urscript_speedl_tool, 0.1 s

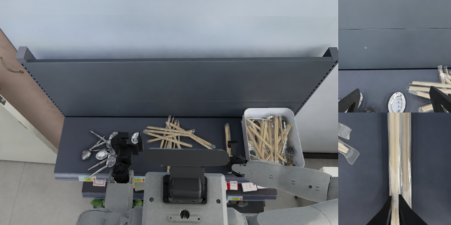R 258 1308 412, 0 93 37, 100 0 -1, 9. L -203 1179 507, 4 32 95, 100 -2 -4, 89. Camera 1330, -2 89 46, 100 2 0

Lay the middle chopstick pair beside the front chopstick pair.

speedl(in_tool([-0.004, -0.002, -0.003, 0.00, -0.03, -0.01]), a=5) # right
rq_move(195) # right
speedl(in_tool([0.000, 0.000, 0.000, 0.00, 0.00, 0.00]), a=5) # left
rq_move(2) # left
